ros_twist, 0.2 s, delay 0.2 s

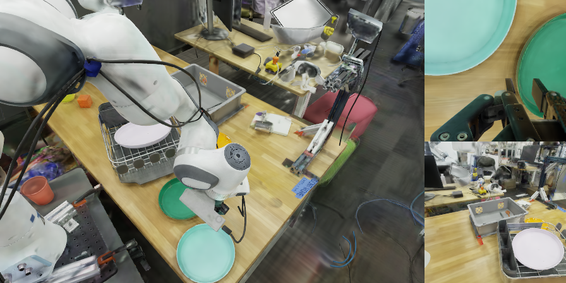R 452 -154 71, -8 29 -95, -23 92 30, 28. Camera 200 -510 822, 44 55 -71, 78 -62 0

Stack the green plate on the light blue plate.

twist: {linear: {x: 0.001, y: 0.001, z: 0.002}, angular: {x: 0.00, y: 0.00, z: 0.00}}
gripper: {position: 0.028}
